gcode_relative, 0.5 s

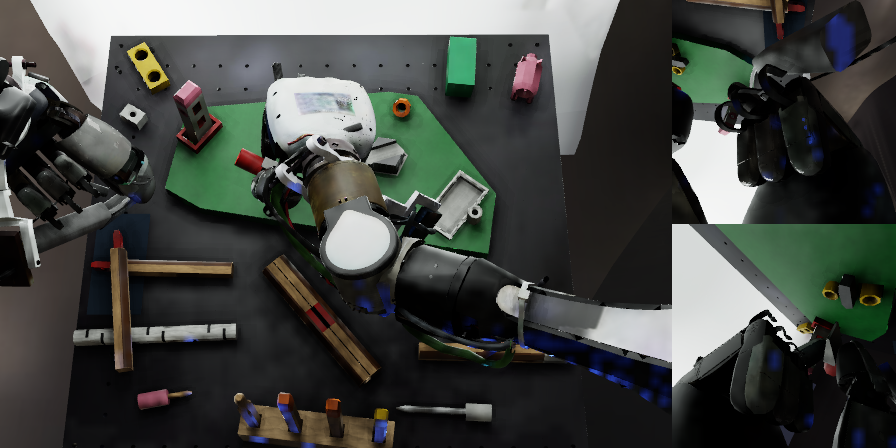R 530 52 78, 16 81 -56, -99 15 -7, 10, tips 41 88 63, 42 52 68, 23 74 2, 36 73 -13, 47 71 -29. L 487 168 142, 8 -77 -63, 36 61 -71, 30, tips 35 -99 76, 32 -42 79, 25 -73 17, 41 -70 5, 56 -67 -8. Camera 153 -24 854, 38 1 -93, -4 -100 -3

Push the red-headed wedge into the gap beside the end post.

T1 G91 G1 X-21.2 Y-5.2 Z7.3 A7.0 B-2.7 C0.3 S0.0
T2 G91 G1 X-4.3 Y-45.7 Z-2.6 A-0.5 B1.9 C2.3 S35.3
